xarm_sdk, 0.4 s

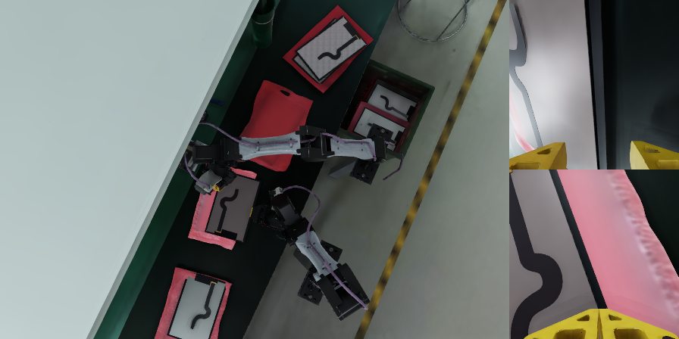R 450 111 56, -3 61 -79, 97 -18 -18, 0. L 282 139 34, 66 14 -74, -74 -8 -67, 33. Camera 291 136 1486, 4 -9 -99, -91 -42 0
right.set_servo_cartesian([450.0, 111.2, 56.2, -167.4, -36.1, 71.9])
right.set_gripper_position(0)
left.set_servo_cartesian([282.4, 139.4, 33.7, -137.7, 3.1, -81.0])
left.set_gripper_position(301)

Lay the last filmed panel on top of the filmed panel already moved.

right.set_servo_cartesian([449.8, 113.8, 17.6, -167.3, -32.9, 71.4])
left.set_servo_cartesian([300.5, 137.5, 23.5, -137.2, 1.0, -81.7])
left.set_gripper_position(306)
